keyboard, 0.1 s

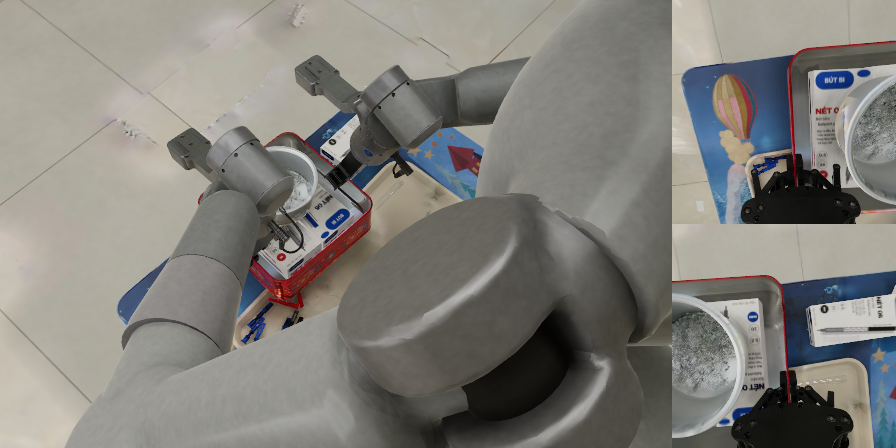R 11 907 608, -26 93 27, 72 0 69, 2. L -118 907 474, -12 98 12, 72 0 69, 3. Camera 1003, 0 86 50, 100 0 0

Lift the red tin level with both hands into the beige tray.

R> d11 s5 x2 L> d12 r1 s5 x3
